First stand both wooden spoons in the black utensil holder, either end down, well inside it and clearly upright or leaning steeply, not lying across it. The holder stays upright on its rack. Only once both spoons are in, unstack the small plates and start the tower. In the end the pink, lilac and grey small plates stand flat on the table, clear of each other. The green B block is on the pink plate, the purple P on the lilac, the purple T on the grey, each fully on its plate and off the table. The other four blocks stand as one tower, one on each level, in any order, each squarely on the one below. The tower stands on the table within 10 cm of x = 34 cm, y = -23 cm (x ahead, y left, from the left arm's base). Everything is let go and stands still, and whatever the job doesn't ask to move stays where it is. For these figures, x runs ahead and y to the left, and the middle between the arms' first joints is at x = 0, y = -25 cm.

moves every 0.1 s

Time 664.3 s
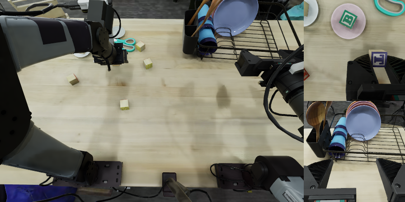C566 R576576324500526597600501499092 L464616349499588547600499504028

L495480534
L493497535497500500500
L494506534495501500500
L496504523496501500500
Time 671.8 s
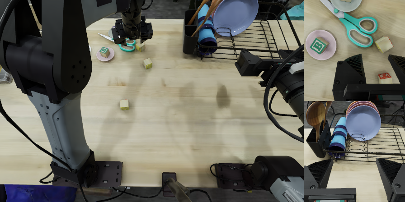C566 R576576324500526597600501499092 L481612368490591541597500523059

L522484477506487501500
L517484484505489501500
L518487483505490501500
L515491481505489501500
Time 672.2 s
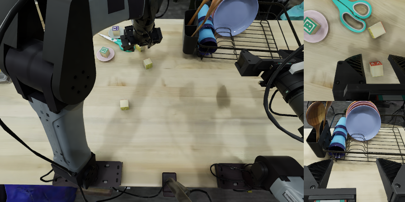C566 R576576324500526597600501499092 L489612361488591541596500528059

L513494478504488501500
L514493481504489501500
L513493487505491501500
L508493491505492501500
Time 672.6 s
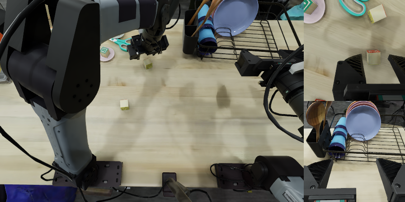C566 R576576324500526597600501499092 L494615353484591538593501536059

L504494493505492501500
L503492496505493501500
L504490498506495501500
L504490499506496501500
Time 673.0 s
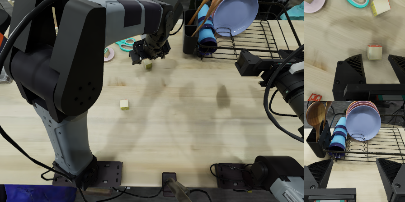C566 R576576324500526597600501499092 L495617350483591537592501540059

L504490499506496501500
L504488502506496501500
L504488504507497501500
L504488504506497501500
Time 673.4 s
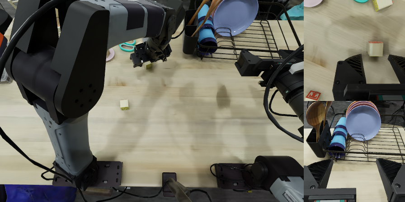C566 R576576324500526597600501499092 L496618348482591537591502541059

L503488504506497501500
L502487505506498501500
L501487506506498501500
L501487506506498501500
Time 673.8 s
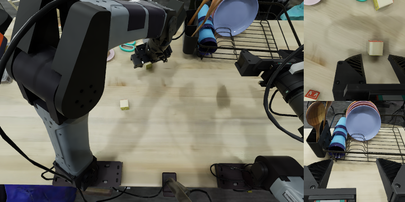C566 R576576324500526597600501499092 L496619347482591537591502542059

L501486506506498501500
L501486507506498501500
L502487506505499501500
L502490506504499500500
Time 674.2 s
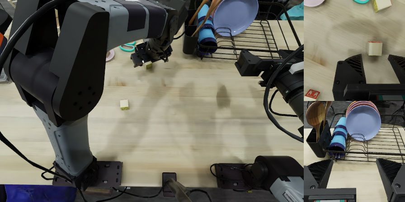C566 R576576324500526597600501499092 L496617348480590539590502543059

L502493505
L502495504
L502496504
L502497503
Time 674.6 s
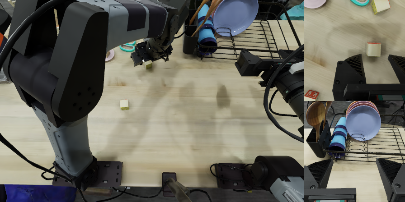C566 R576576324500526597600501499092 L496616348479589540590501544059

L502498502
hold
hold
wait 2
L500507501500501500494
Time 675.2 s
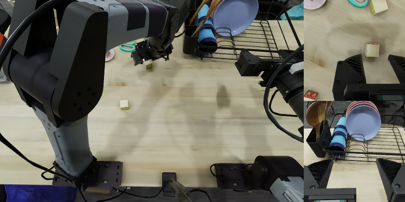C566 R576576324500526597600501499092 L497615349480589541590500544058

L499514503500502500494
L498523504500502500493
L496533502498502501500
L495537500497502502500
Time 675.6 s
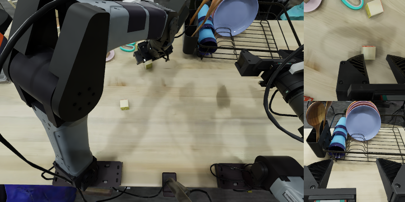C566 R576576324500526597600501499092 L498616351482588545590497543051

L494538500496502502500
L493539499495501503500
L492538496494501503500
L492535494494501503500
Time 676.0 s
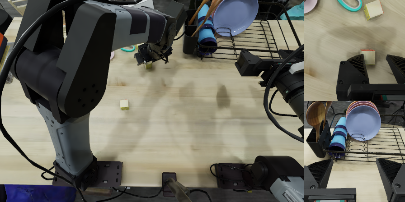C566 R576576324500526597600501499092 L498620353483587547591495542051

L492532493494501503500
L492529493494501503500
L493529492493501503500
L492529491493501504500
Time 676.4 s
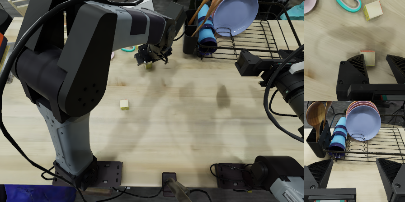C566 R576576324500526597600501499092 L498621354483587547591494542051

L492529491493501504500
L492528491493501504494
L492527491493501503494
L493527490493500502488
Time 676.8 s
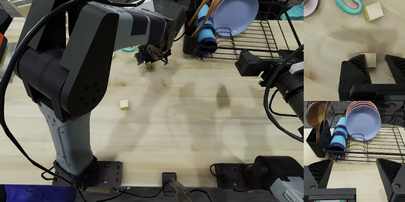C566 R576576324500526597600501499092 L497621354481586548591497541044

L495526489492500501488
L497526489492500500488
L500526488492501499488
L501525487492501499488
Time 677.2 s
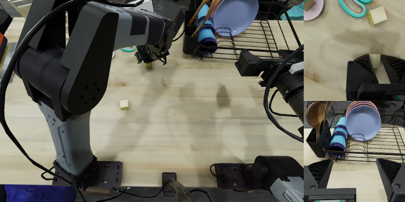C566 R576576324500526597600501499092 L495621355478585549590499543025

L503525487492501498488
L506525485491502498492
L507525484490502497500
L507525483490503497500
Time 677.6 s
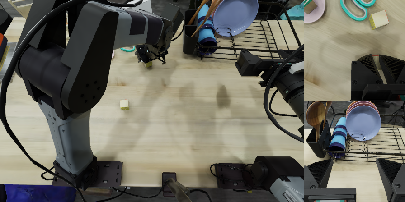C566 R576576324500526597600501499092 L494621357477584550590498544016

L507525482490503498500
L507524480489503498500
L507515479489503498500
L507506479489503498500
L508493479489504498500
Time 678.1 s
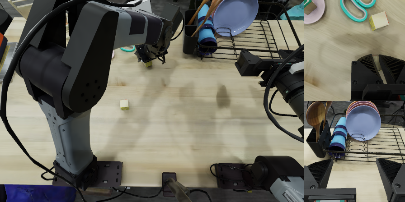C566 R576576324500526597600501499092 L494621357478584549590498544016

L509480479490505498500
L509476478492509498500
L509473478495513499500
L510471478497518499500
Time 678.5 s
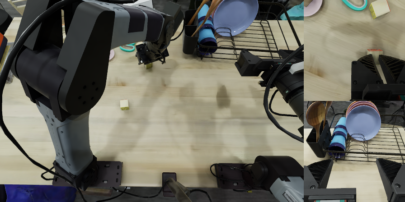C566 R576576324500526597600501499092 L495621351482589541593502537016

L512470480500523498500
L514470483503526498500
L517471488506527497500
L520473492508528495500
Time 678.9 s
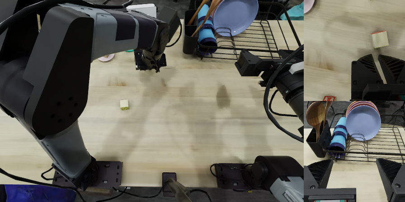C566 R576576324500526597600501499092 L496621341490592538599505514016

L523474494508529494500
L524477493509528494500
L524478495509526494500
L523478498510521494500
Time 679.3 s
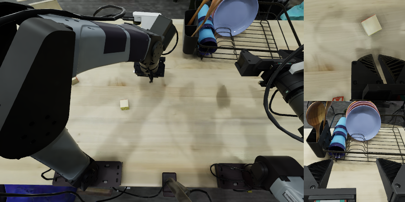C566 R576576324500526597600501499092 L498623335501593537599503489016

L522478502510517494500
L520478505510512494500
L518477506510510494500
L517477507510508494500
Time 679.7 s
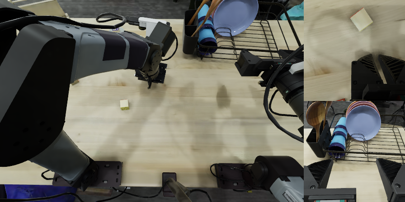C566 R576576324500526597600501499092 L501626331506593537597502478016

L516476507510507494500
L516476507510506494500
L515475508509505494500
L514475509509504494500
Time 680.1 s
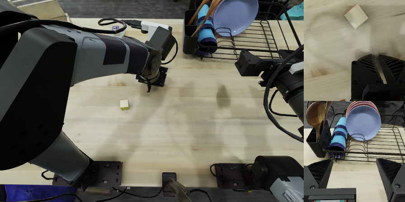C566 R576576324500526597600501499092 L502627330508593536596502473016

L514474511509503494500
L513474511509502494500
L512473511509502494500
L511473511509502494500
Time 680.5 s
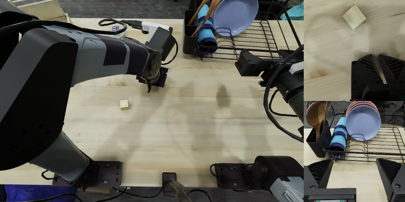C566 R576576324500526597600501499092 L502627330509593537596502472016

L511473511509502494500
L511472512509501494500
L510475511508501495500
L508483508505501497500
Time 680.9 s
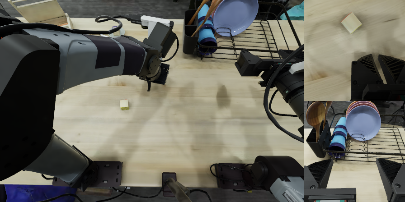C566 R576576324500526597600501499092 L504622331514590542596499471016

L504492504
L502497503
L501498503
L501498503
L501498502
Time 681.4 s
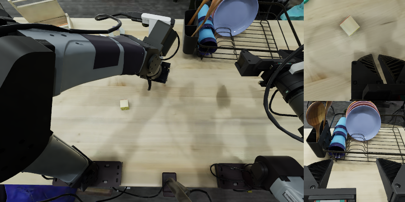C566 R576576324500526597600501499092 L505621332514589543595499470016

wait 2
L499502499
L499503498
L499503498
L498503499
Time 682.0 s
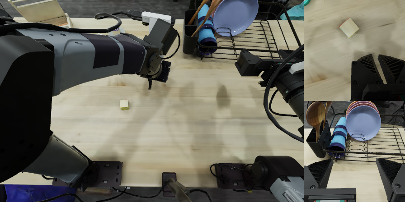C566 R576576324500526597600501499092 L505620333515589544595499470016

L499493499499499501513
L499484499500500501513
L499472500500499500528
L498463500501498500521
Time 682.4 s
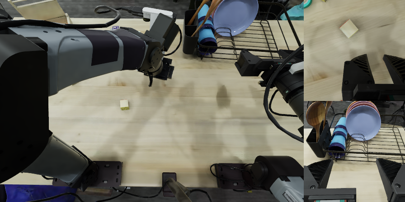C566 R576576324500526597600501499092 L506616333514589543595499470043

L496465502501493500519
L494473504501489500509
L489488506499482501508
L485499507498477501500
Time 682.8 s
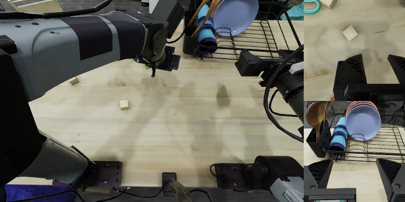C566 R576576324500526597600501499092 L506607336512588546598498479059

L484507511498473502500
L483515512498471502500
L482518513498470503500
L481517513498469502500
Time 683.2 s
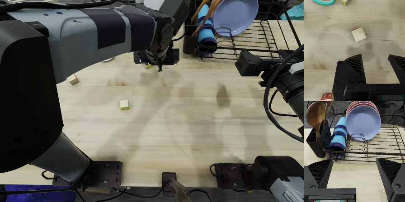C566 R576576324500526597600501499092 L504609340500589546600498503059

L482514515499470502500
L482512515500473502500
L481512512500476503500
L481511509499480503500
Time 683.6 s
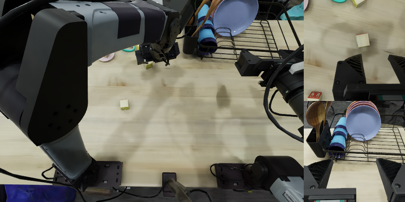C566 R576576324500526597600501499092 L503612345491589545597497525059

L481510507499484503500
L481509507499486504500
L482510506499488504500
L483510506499489504500
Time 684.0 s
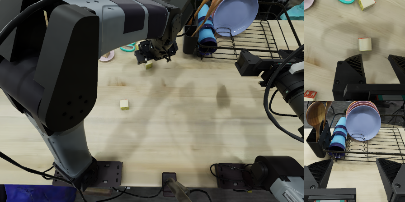C566 R576576324500526597600501499092 L501613348487589544594496535059

L483510504499490504500
L484509504499492504500
L485507502499493504500
L487506501499495505500
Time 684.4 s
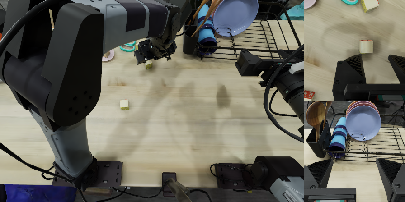C566 R576576324500526597600501499092 L500614349486589543592496539059

L487506500499496505500
L487507500499496505500
L488507499499496504500
L489507499499497504500
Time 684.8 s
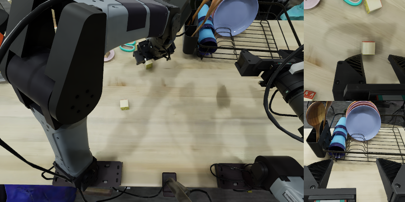C566 R576576324500526597600501499092 L499614349483589542591498541059

L492504499499498503500
L495502499
L498502499
hold
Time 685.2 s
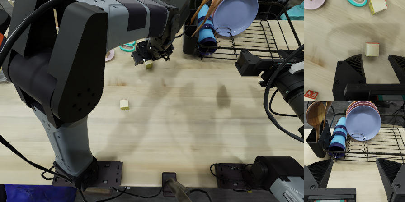C566 R576576324500526597600501499092 L497615349480589542590500543059

hold
hold
L500507502500501499494
L498514504500501499494
L498522506500501499493
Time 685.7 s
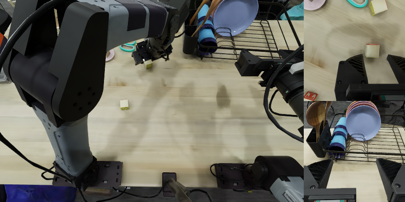C566 R576576324500526597600501499092 L497615349480589542590500543054

L498529505
L500529505
L502525505500503499500
L504517505501503499500
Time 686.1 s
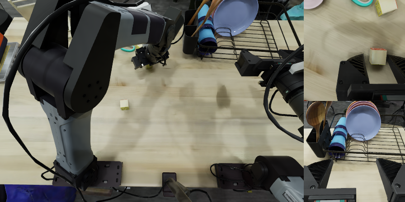C566 R576576324500526597600501499092 L495624350478589540590502544051

L504513504501503498500
L504510502501503498500
L503509501500503499500
L503507500
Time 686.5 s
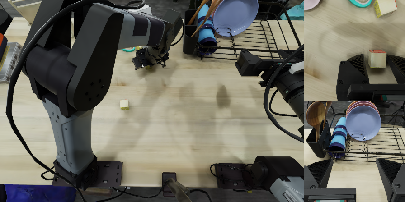C566 R576576324500526597600501499092 L495626352479588542590501543051

L503506500
L503505499
L503504500
L503504500500502499494
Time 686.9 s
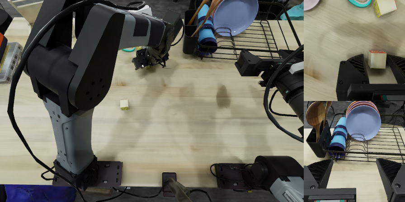C566 R576576324500526597600501499092 L495627352479588542590501543050

L502504499500502499494
L502504498499501499488
L502503498499501499488
L502501499500501498488
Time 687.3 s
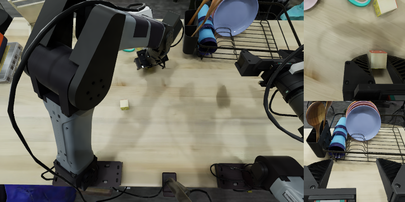C566 R576576324500526597600501499092 L495628352480589542591501542034

L502500499500500499488
L501500499500500499488
L501498500500500499488
L501498500500500499494
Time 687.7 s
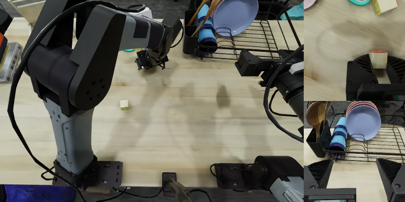C566 R576576324500526597600501499092 L495628351480589542591501541028

L501498500500500499494
L501489500500500499494
L501480500500500499504
L501467499
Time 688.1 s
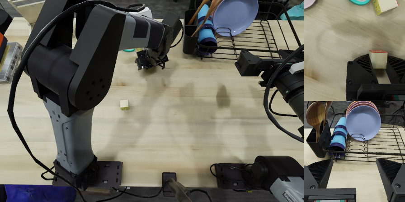C566 R576576324500526597600501499092 L495628351481589541591501541028

L502454499501502500500
L503451498502506499500
L505454495503511499500
L507465489503517499500
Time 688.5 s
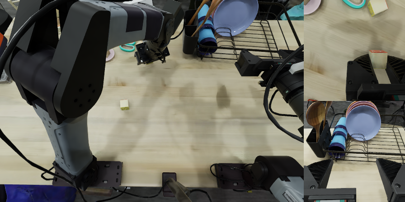C566 R576576324500526597600501499092 L496619351483589541593500538028

L509477484502522500500
L510487481501525501500
L514490484502527500500
L518489486504528499500
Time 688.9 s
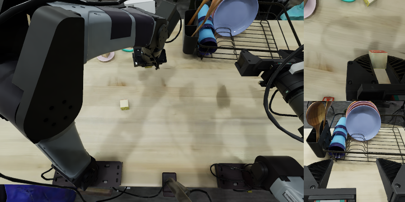C566 R576576324500526597600501499092 L496617343492591541599502515028

L520489486505529498500
L522490486505529497500
L522492488505527497500
L521492492506522497500
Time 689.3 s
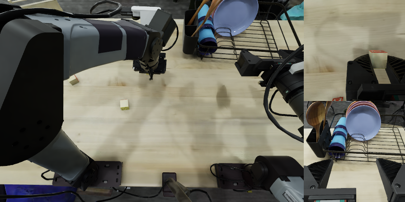C566 R576576324500526597600501499092 L499619337502591541600501492028

L519494495506517497500
L517493497506513497500
L515492499506510496500
L514491499506508496500
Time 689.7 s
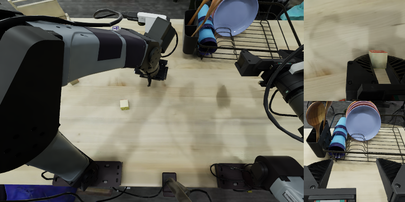C566 R576576324500526597600501499092 L501622333508591540598501478028

L513490499506507496500
L513490500505507497500
L512490501505506497500
L512490501505505497500
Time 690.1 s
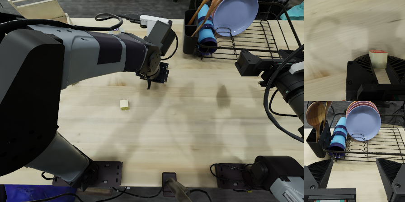C566 R576576324500526597600501499092 L502623332510591540596501473028

L510490501505503497500
L509489502505503497500
L508487504505502497500
L508487505505502497500
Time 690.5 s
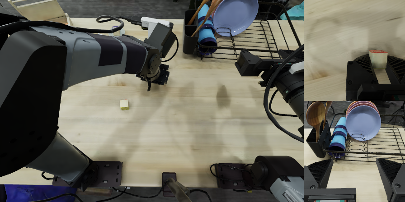C566 R576576324500526597600501499092 L503624331511591540596501472028

L508486505505501497500
L508486505505501497500
L507488504504501497500
L504492503503501498500
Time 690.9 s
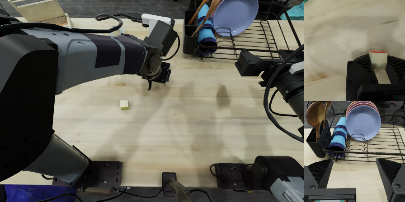C566 R576576324500526597600501499092 L504621332513590543596500471028

L502497501
hold
L500502499
L499502499
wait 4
L501505497
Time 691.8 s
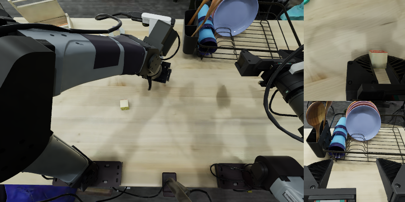C566 R576576324500526597600501499092 L505621332514589544595499470028

L503510494
L503514493
L503516495
L502514500
